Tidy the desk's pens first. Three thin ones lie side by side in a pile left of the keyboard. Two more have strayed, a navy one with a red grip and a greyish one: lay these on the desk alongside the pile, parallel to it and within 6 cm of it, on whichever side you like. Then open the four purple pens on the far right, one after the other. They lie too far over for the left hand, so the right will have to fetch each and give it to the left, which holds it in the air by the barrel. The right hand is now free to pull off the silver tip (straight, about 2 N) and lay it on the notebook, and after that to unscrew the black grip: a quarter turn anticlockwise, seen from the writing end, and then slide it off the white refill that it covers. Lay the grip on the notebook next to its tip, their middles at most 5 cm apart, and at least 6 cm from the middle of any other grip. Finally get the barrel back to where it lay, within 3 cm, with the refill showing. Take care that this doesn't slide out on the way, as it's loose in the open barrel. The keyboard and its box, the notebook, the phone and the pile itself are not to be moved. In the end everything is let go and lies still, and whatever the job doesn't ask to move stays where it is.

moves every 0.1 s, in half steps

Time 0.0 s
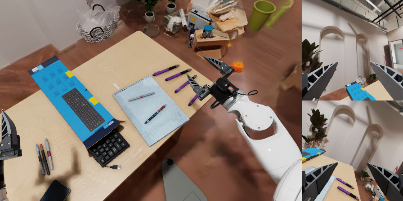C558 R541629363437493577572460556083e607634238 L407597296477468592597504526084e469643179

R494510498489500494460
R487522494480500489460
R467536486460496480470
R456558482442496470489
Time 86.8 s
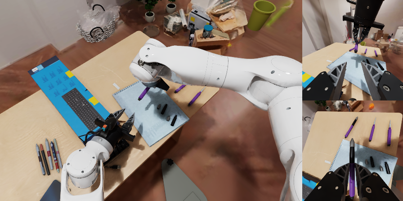C558 R500656359500592539584521450014e577593317 L483657333541528587591500458036e470642199

R418486407505470497490
R441496421503482497490
R455500429503490500490e465482508
R471502447e474474507
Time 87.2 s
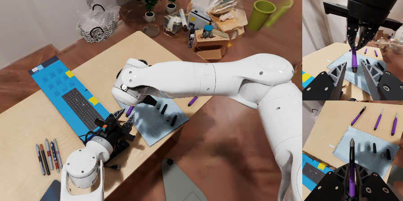C558 R489656343497591541589521460014e570593318 L483657333541528587591500458036e470642199

R476500460
R487500479
R493498489
R498498499e496478505
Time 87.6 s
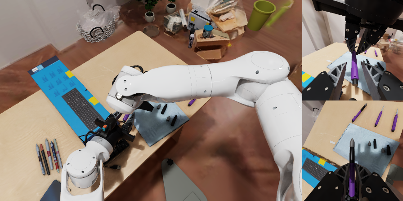C558 R487656339497591541589521460014e568591319 L483657333541528587591500458036e470642199

Re496478505
R499496504
hold
hold
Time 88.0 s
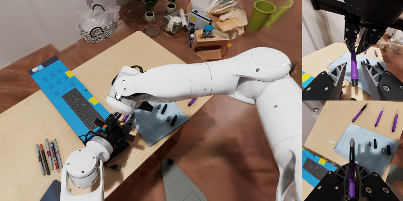C558 R486656339496591541590521461014e567589319 L483657333541528587591500458036e470642199

hold
hold
L500500500500500500464
L500500500500500500464
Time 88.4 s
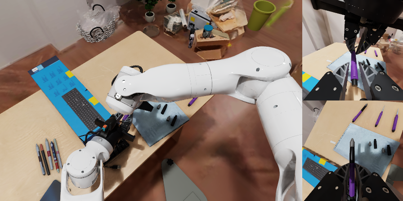C558 R486656339496591541590521461014e567589319 L483657333541528587591500458018e470642199

L500500500500500500478
L500500500500500500487
L500500500500500500487
L500500500500500500487
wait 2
R500500500500500500515
R500500500500500500515
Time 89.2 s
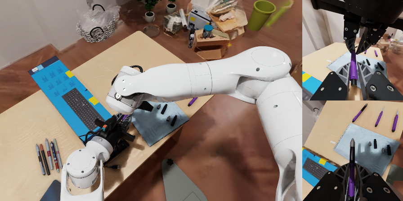C558 R486656339496591541590521461021e567589319 L483657333541528587591500458014e470642199

R500500500500500500512
hold
hold
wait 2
R505500509494500501500
